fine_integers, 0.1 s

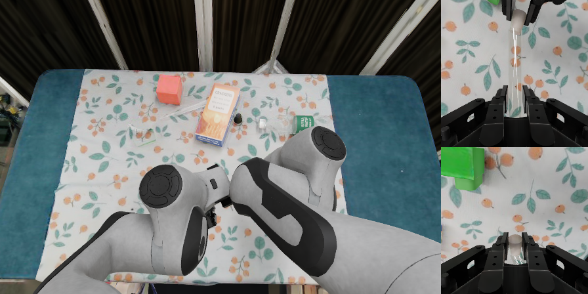R 406 -55 118, -7 30 -95, -97 -23 0, 18. L 357 50 119, 10 -19 -98, -88 -48 1, 19. Camera 234 20 858, 36 2 -93, 9 -100 2
40556,-5489,11831,-22918,18188,3564,1837,35657,4988,11936,25892,-15385,2795,1934

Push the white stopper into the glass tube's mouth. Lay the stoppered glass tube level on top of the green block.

40544,-4500,11769,-24941,15795,3883,19,35788,4695,12060,25866,-15403,2885,0
